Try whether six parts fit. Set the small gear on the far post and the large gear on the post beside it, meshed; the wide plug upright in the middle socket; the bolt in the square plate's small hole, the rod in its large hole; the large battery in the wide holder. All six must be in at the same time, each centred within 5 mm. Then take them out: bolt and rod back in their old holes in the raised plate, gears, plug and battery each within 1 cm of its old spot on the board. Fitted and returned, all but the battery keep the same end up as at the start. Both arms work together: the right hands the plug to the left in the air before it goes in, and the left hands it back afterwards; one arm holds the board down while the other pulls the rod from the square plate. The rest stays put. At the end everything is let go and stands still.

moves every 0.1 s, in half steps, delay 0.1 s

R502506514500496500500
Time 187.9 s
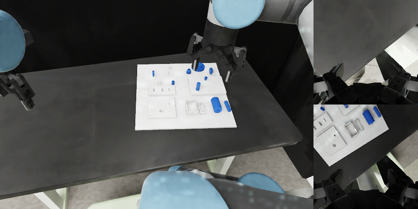C548 R539604370499600498587500450085 L417603343499600500587501452085

R507522552500486500500
R517550602500474500500
R522582644502462500500
R524614666502452500500
R520638670502448500500
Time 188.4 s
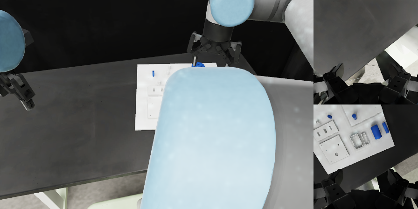C548 R543617394499600499595500470085 L417603343499600500587501452085

R516654659500448498500
R510652632500454498500
R506632598500462500500
R502588557500476500500
R500542524500490500500
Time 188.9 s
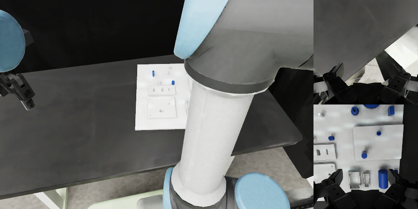C548 R546648422500600500600500503085 L417603343499600500587501452085

R499510504
hold
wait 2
R497536504
R495598507
R493624507
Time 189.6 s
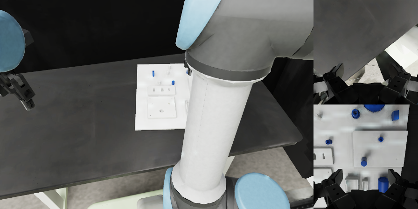C548 R546655424500600500600500503085 L417603343499600500587501452085

R494584499
R497528495
R499504496
R499504496
R499504496
R499502496
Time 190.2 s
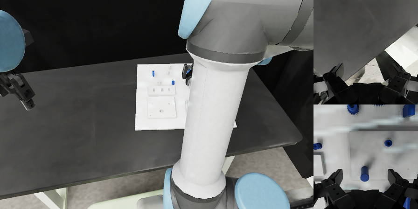C548 R545665424500600500600500503085 L417603343499600500587501452085

hold
hold
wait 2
R500500500500500500460
R500500500500500500460
R500500500500500500460
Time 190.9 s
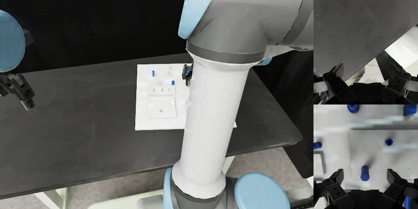C548 R545666423500600500600500503066 L417603343499600500587501452085

R500500500500500500460
R500500500500500500460
R500500500500500500460
R500500500500500500476
R500500500500500500486
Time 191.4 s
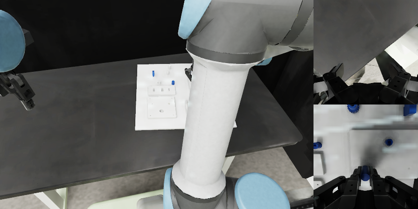C548 R545666423500600500600500503015 L417603343499600500587501452085

R500500500500500500485
R500500500500500500485
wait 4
R500492500
R500484500
R500478502
R499478504
R492466497
R484454489
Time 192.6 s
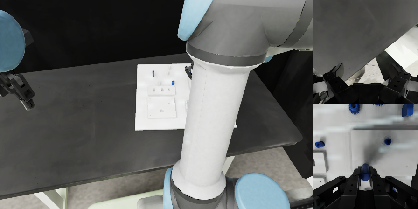C548 R544662423500600499600500503015 L417603343499600500587501452085

R485464491
R494482499
R501496504
R501496504
R501496504
R501496504
R501498504
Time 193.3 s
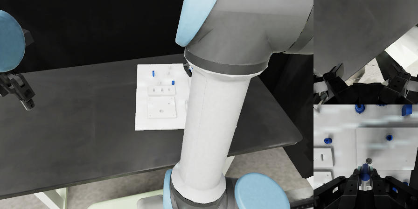C548 R543657422500600499600500503015 L417603343499600500587501452085

hold
hold
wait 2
R476504488
R415510453
R346520405
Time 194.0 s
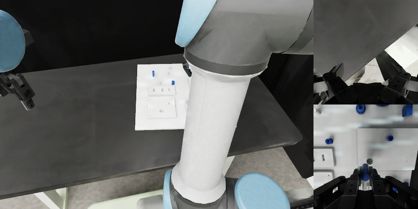C548 R538658420500600500600500503015 L417603343499600500587501452085

R312526367
R330526357
R387520389
R449510443
R489504482
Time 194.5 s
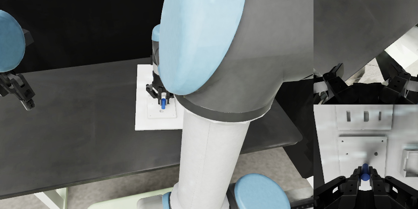C548 R506662395500600500600500503015 L417603343499600500587501452085

R499502496
R501502496
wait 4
R500502498
R500504498
R500504498
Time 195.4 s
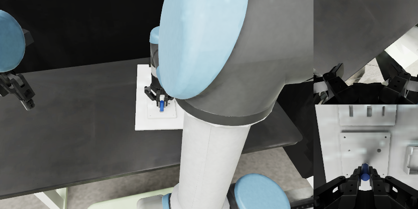C548 R506663394500600500600500503015 L417603343499600500587501452085

R500504498
R498504498
R500504500
R500504500
R500504500
R500504500
R500504500
hold
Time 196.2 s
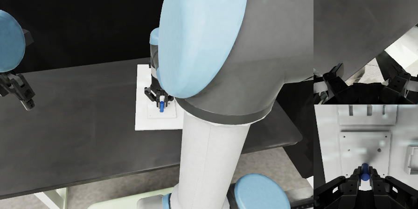C548 R506663394500600500600500503015 L417603343499600500587501452085

R500504500
hold
R500504500
hold
R500504500
R500506500
R500506500
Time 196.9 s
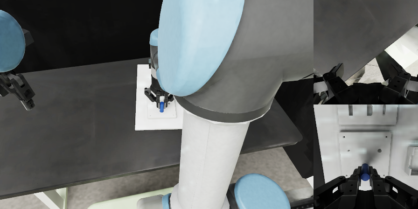C548 R506664394500600500600500503015 L417603343499600500587501452085

R500506498
R500506498
R500506500
R500504500
hold
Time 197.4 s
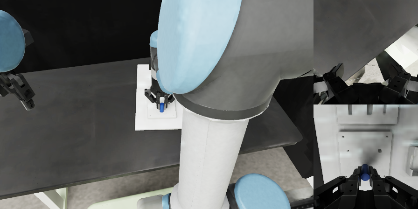C548 R506665394500600500600500503015 L417603343499600500587501452085

hold
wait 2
R500500500500500500529
R500500500500500500529
R500500500500500500529
R500500500500500500518
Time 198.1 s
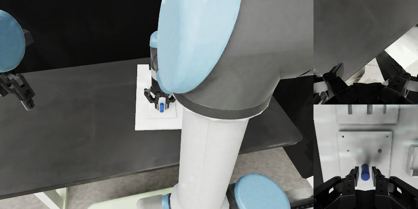C548 R506665394500600500600500503039 L417603343499600500587501452085

R500474500500500500505
R500448500
R506440503
R513454504
R511476504
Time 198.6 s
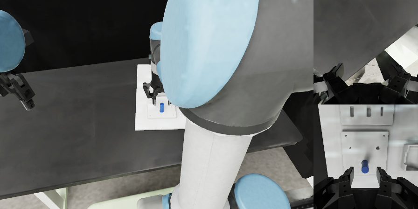C548 R507658394500600499600500503044 L417603343499600500587501452085

R507486505
R501494504
R501496504
R499496504
R499496504
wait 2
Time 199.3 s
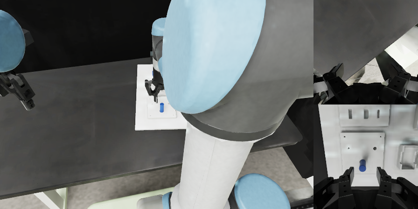C548 R508656394500600500600500503044 L417603343499600500587501452085

hold
R515500505
R554504517
R606512532
R652518538500498500500
R679522531
R688524518500496500500
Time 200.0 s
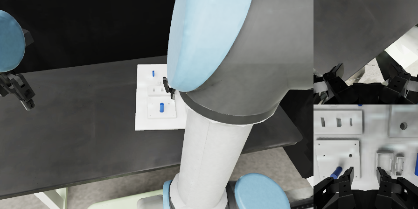C548 R532658401500600500600500504044 L417603343499600500587501452085

R676524504
R645520492
R595514490
R542508493
R509504495
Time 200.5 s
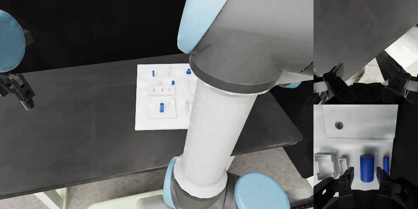C548 R561661401500600500600500505044 L417603343499600500587501452085

R499504496
R499504496
R498504498
R498504498
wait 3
R500514500
R500538498
R500548498500498500500
R500532498
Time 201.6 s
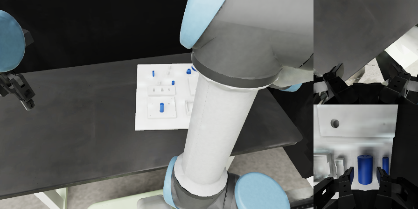C548 R561668401500600500600500506044 L417603343499600500587501452085

R500510500
hold
hold
hold
R500500500500500500460
R500500500500500500460
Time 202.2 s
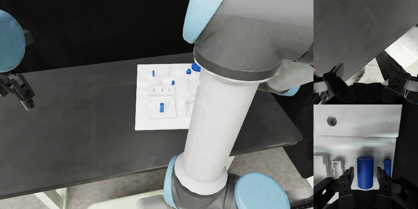C548 R561668401500600500600500506041 L417603343499600500587501452085

R500500500500500500460
R500496498500500502470
R500494500500500500470
R500486500500500500470
R484456501
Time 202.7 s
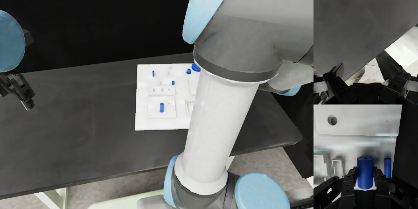C548 R561667400500600500600500506031 L417603343499600500587501452085

R465428500
R469438503
R485472504
R499496504
R499496504
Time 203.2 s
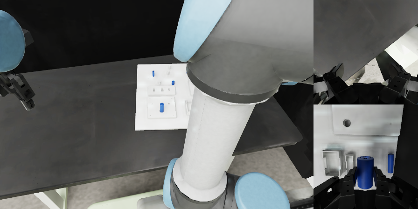C548 R556659400500600500600500506031 L417603343499600500587501452085

R499496504
R499496504
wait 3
R475502502
R416514502500502500490
R367524498500504500490
R373524493
R432514493
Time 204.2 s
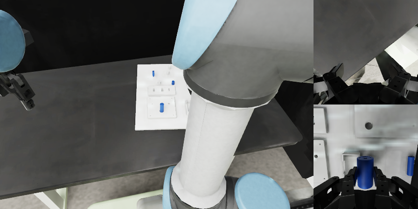C548 R538661400500600500600500504031 L417603343499600500587501452085

R482506497
R500504498
R500504498
R500504498
R502504498
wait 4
R500502498
R500504498
R500504498
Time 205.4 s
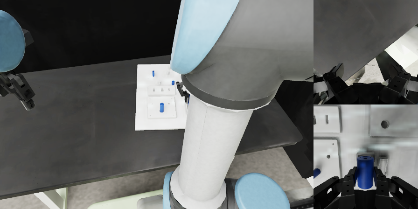C548 R536662399500600500600500504031 L417603343499600500587501452085

hold
R500502500
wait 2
R500502500
hold
R500502500
R500502500
R500504500
R500504500
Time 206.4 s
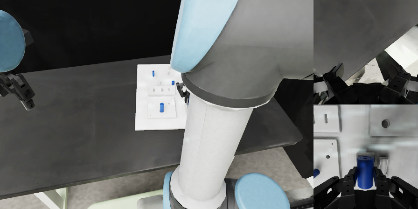C548 R536663399500600500600500504031 L417603343499600500587501452085

hold
R500504500
R500504500
R500506500
R500506500
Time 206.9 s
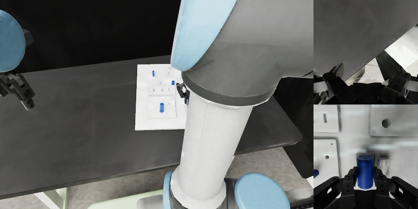C548 R536664399500600500600500504031 L417603343499600500587501452085

R500506500
R500506500
R500506500
R500508500
R500506500
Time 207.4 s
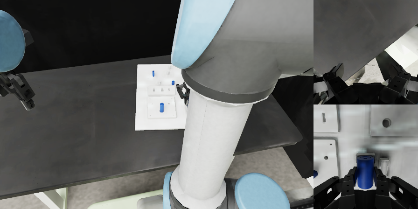C548 R536665399500600500600500504031 L417603343499600500587501452085

R500504500
R500504500
R500504500
R500506500
R500506500
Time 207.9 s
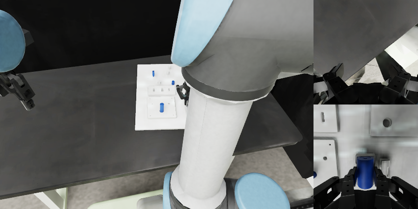C548 R536666399500600500600500504031 L417603343499600500587501452085

R500506500
R500504500
R500504500
R500506500
R500506500
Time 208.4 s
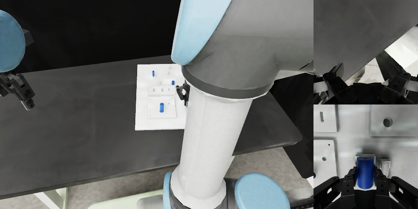C548 R536667399500600500600500504031 L417603343499600500587501452085

R500504500
R500504500
hold
hold
hold
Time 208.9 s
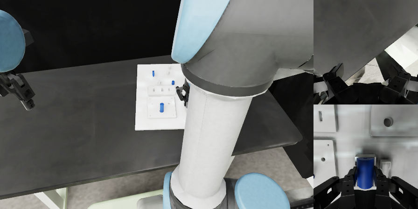C548 R536668399500600500600500504031 L417603343499600500587501452085

hold
hold
R500500500500502500514
R500500498500502500514
R500500500500502500514
R500500500500500500507
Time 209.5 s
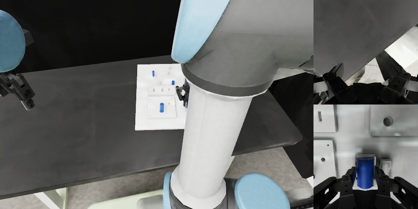C548 R536668399500600500600500504044 L417603343499600500587501452085

R500478502
R500458500
R503450509
R508458515
R506476515
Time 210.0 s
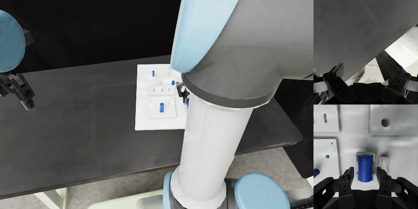C548 R536662400500600499600500504044 L417603343499600500587501452085

R503486507
R500496502
R502496502
R500496502
R500498502
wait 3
R510498524
R535496583
R568500650
